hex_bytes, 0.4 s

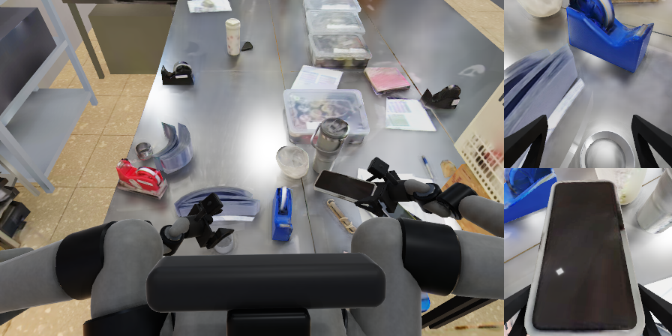R 339 694 504, -56 70 43, 53 -9 84, 83. L -65 748 436, 72 53 45, 50 6 -86, 70. Camera 851, 2 76 65, 100 -2 0

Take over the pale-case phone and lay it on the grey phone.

6E28717BA7A88558968C67BE82B7EC82783F7B8353
